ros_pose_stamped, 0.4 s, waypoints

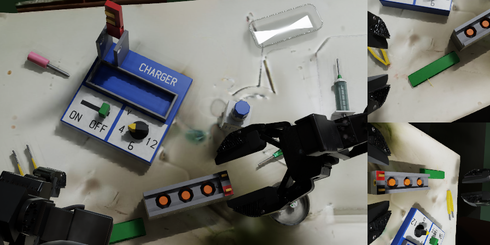R 298 -125 62, -19 80 -57, 97 24 0, 59. L 252 139 78, 12 -11 -99, -95 27 -14, 43. Camera 139 7 857, 31 -8 -95, -2 -100 8
right_pose: {position: {x: 0.2976, y: -0.1249, z: 0.0618}, orientation: {x: -0.548, y: -0.697, z: -0.285, w: 0.364}}
right_gripper: {position: 0.0593}
left_pose: {position: {x: 0.2517, y: 0.1391, z: 0.0784}, orientation: {x: -0.600, y: 0.796, z: -0.080, w: 0.014}}
left_gripper: {position: 0.0431}

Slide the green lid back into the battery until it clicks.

right_pose: {position: {x: 0.2977, y: -0.1250, z: 0.0618}, orientation: {x: -0.548, y: -0.696, z: -0.285, w: 0.365}}
right_gripper: {position: 0.0601}
left_pose: {position: {x: 0.2171, y: 0.1172, z: 0.0649}, orientation: {x: -0.727, y: 0.669, z: -0.130, w: -0.080}}
left_gripper: {position: 0.0442}
